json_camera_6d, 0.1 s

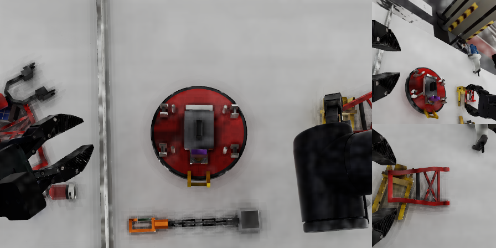R 271 2 1056, 25 -29 92, 22 95 23, 71. L -160 19 884, 60 -40 69, 32 91 25, 36. Camera 1071, 0 -25 -97
{"right": {"position": [0.271, 0.002, 1.056], "rotation": [0.941, -0.146, -0.306, 0.223, 0.946, 0.235], "gripper": 0.071}, "left": {"position": [-0.160, 0.019, 0.884], "rotation": [0.734, -0.076, -0.675, 0.323, 0.913, 0.248], "gripper": 0.036}}

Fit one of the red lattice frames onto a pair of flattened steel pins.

{"right": {"position": [0.272, -0.001, 1.065], "rotation": [0.940, -0.149, -0.308, 0.227, 0.945, 0.235], "gripper": 0.072}, "left": {"position": [-0.160, 0.019, 0.884], "rotation": [0.734, -0.076, -0.674, 0.322, 0.914, 0.248], "gripper": 0.036}}
